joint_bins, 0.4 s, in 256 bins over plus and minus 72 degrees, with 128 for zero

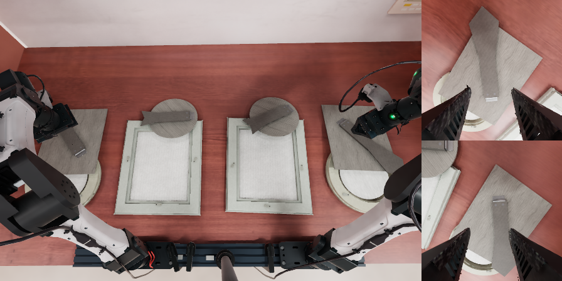R joints -31 115 96 -68 -12 -59, 362 -418 106, 14 16 -98, 49 -87 -7, 67. L joints 33 114 93 -56 -4 1, 360 499 109, 17 20 -97, 54 -84 -8, 66. Camera 64 34 795, 34 1 -94, 0 -100 -2

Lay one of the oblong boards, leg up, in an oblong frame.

127 135 134 127 128 123 183 128 135 134 127 127 125 183
